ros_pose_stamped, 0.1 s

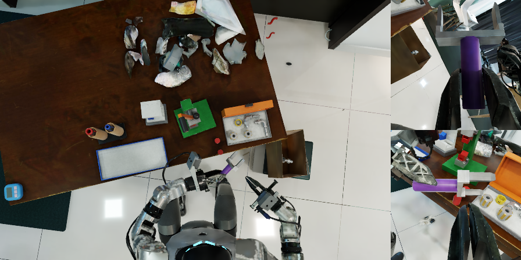R 192 -173 141, 73 66 -19, 69 -70 19, 0. L 211 -88 105, 24 -97 -9, -43 -19 88, 20. Camera 261 5 1189, 10 -1 -99, -5 -100 0
right_pose: {position: {x: 0.1918, y: -0.1729, z: 0.1407}, orientation: {x: -0.689, y: -0.347, z: -0.612, w: 0.171}}
right_gripper: {position: 0.0000}
left_pose: {position: {x: 0.2114, y: -0.0883, z: 0.1048}, orientation: {x: 0.735, y: -0.087, z: 0.239, w: 0.629}}
left_gripper: {position: 0.0199}

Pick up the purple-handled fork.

right_pose: {position: {x: 0.1918, y: -0.1729, z: 0.1407}, orientation: {x: -0.690, y: -0.347, z: -0.612, w: 0.171}}
left_pose: {position: {x: 0.2051, y: -0.0942, z: 0.1085}, orientation: {x: 0.727, y: -0.070, z: 0.219, w: 0.648}}
left_gripper: {position: 0.0000}
